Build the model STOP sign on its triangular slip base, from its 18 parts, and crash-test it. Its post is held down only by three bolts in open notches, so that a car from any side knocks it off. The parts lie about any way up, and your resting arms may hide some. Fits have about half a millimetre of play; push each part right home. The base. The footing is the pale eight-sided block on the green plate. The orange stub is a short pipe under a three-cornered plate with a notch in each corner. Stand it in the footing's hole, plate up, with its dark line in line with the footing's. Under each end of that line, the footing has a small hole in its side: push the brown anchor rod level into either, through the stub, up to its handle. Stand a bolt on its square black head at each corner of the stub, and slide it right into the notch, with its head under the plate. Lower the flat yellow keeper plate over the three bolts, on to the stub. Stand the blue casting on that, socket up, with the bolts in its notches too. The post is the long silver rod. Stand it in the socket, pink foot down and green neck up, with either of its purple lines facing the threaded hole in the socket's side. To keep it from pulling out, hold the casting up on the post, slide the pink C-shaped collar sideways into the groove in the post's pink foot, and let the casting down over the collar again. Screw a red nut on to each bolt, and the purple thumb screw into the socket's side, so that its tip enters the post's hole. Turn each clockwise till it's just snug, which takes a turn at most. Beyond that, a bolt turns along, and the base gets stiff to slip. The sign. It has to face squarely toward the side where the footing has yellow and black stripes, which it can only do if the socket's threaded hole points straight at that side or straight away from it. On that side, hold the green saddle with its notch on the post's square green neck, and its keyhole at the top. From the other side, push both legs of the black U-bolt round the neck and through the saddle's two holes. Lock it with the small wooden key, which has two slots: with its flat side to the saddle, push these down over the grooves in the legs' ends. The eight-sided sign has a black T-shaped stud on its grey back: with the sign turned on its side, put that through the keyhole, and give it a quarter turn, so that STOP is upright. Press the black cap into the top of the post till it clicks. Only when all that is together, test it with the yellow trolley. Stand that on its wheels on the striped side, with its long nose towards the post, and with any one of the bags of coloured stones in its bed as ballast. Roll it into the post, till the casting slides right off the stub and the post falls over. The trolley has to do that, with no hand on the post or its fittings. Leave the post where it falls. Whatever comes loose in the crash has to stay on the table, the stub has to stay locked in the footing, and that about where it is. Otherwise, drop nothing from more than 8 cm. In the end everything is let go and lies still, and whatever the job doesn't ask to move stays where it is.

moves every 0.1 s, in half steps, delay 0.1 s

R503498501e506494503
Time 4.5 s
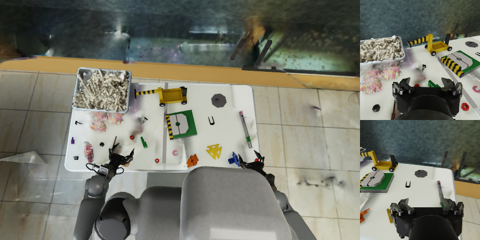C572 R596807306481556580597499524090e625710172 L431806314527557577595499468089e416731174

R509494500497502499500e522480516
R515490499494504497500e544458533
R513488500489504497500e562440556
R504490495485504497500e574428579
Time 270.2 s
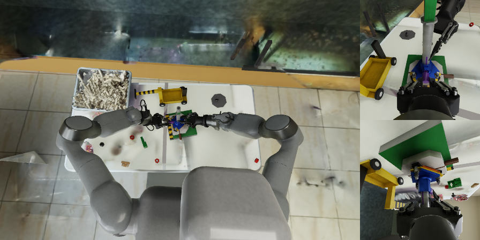C572 R499819353416549522475501403022e603707304 L490828354567572518525501403018e402705299

L499500498542500512490
L499500498542500512490
L499500498542500512490
L499500498541500510490
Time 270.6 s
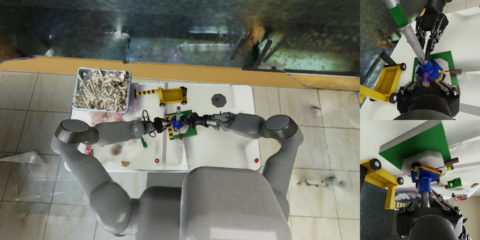C572 R499819353416549522475501403022e603707304 L490827354561568541523534409018e399705297

L499500498544500511490
L499500498544500511490e518528504
L499500498542500512490e524532508
L499502498542500512490
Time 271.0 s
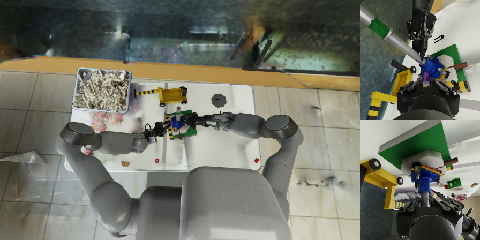C572 R499819353416549521476500403022e603707304 L490827354555557561519563425018e401711296

L499502498542500512490
L499502498542500512490
L499502498544500511490
L500504500545500513490
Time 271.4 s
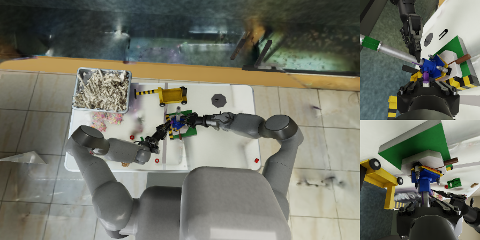C572 R499819353416549521476500403022e603707304 L490826354551539576513585448018e407721296

L498504501543502514490
L499502503543502514490
L496502502545500513490
L498502501545500513490
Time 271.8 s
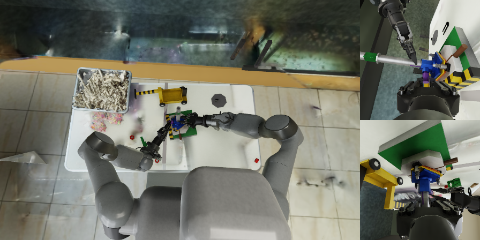C572 R498819353416549521476500403022e603707304 L490826353549517585504597478018e415733293

L496504502545500513490
L496502505526500507490
L496504505508500503490e502516483
L496500505e493504490
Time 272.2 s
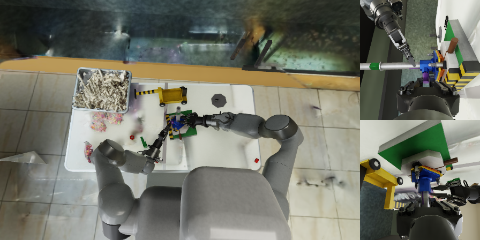C572 R499819353416549521476500403022e603707304 L490827353549500587498600501018e422743288

L496500502
hold
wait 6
L496500502501500502526
L498500501500500500526
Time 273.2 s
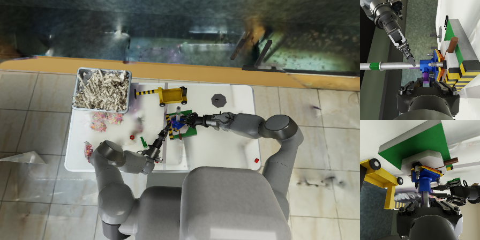C572 R499819353416549521476500403022e603707304 L490827353549500587498600501019e421744287

L498500501500500500522
L506500499500500500507
L506500499
L506500499
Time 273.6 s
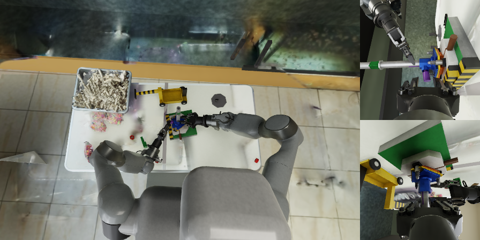C572 R499819353416549521476500403022e603707304 L489827354548500587497600502042e421744287

hold
hold
L496500488
L489500479
L483500471490500498500
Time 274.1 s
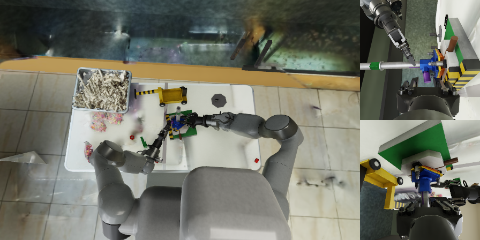C572 R499819353416549521476500403022e603707304 L490827353548500587498600502042e420743287

L482500469480500497500e445474486
L492494484460500492500e427442502
L496488497443496486500
L505474506439498482500
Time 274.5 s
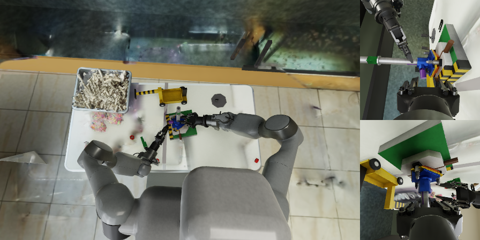C572 R499819353416549521476500403022e603707304 L486828349548518586500598479042e410736286

L507478501437498483500
L504480503438498485500
L507478505440500484500
L503480510442500483500
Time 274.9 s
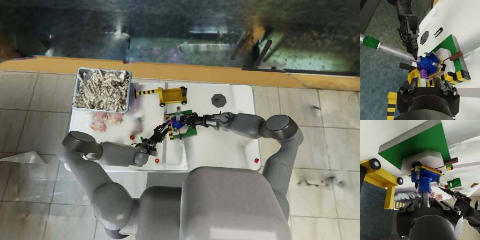C572 R499819353416549521476500403022e603707304 L486826349550550570511577437042e399717290

L500480513443498485500
L498482517443498485500
L498484521443498485500
L491490527443498485500e516464528
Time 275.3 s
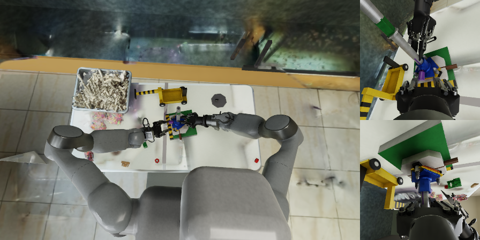C572 R499819353416549521476500403022e603707304 L487824349558570542518539410042e395704292

L492492529443500485500e531478538
L488496529443500486500
L484500531443498489500
L486504530442498487500
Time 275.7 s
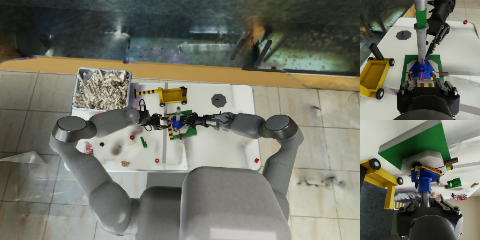C572 R499819353416549521476500403022e603707304 L488823351567574508519492402042e401702299

L485508528443498486500
L479514529442498487500
L479516529442498487500
L482514527468496494500
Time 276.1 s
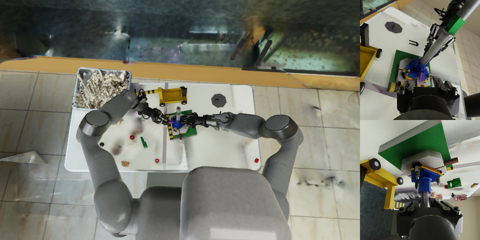C572 R499819353416549521476500403022e603707304 L488823352574562475514450415042e418714307

L481510521487494500500e564550501
L484508517
L490504507
hold
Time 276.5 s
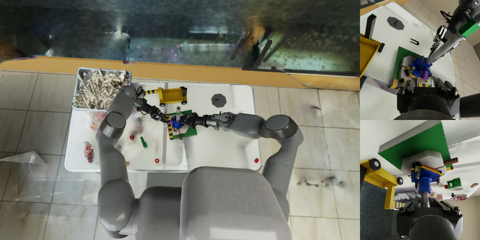C572 R499819353416549521476500403022e603707304 L486824356576558471515441420042e431724308

hold
hold
hold
L506506495
L512512494501500497500
